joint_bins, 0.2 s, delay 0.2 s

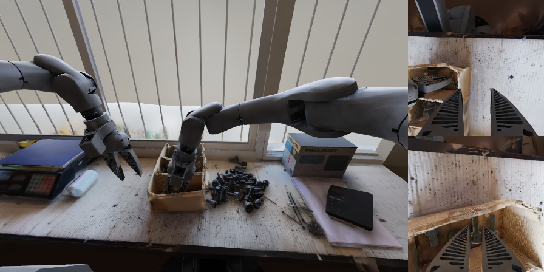R joints 4 -10 -108 -73 -2 18 55, 249 144 38, 5 28 -96, 15 95 29, 24. L joints -22 59 112 -70 18 -79 -47, 245 296 154, 0 -24 -97, 0 97 -24, 62. Base. Camera -238 26 565, 88 -1 -47, -2 -100 -2

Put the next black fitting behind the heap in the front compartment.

141 122 136 118 141 127 142 67 128 128 128 128 128 128 128 134 128 128 128
